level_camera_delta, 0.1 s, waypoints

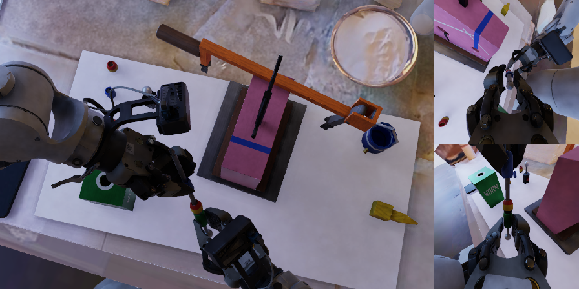R -24 791 38, -68 31 67, 73 19 65, 17. L -47 709 86, 75 60 -26, 9 -49 -87, 15. Camera 864, 0 98 20, 100 0 0

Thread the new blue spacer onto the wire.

R500500500500500500483 L503508493499500500518
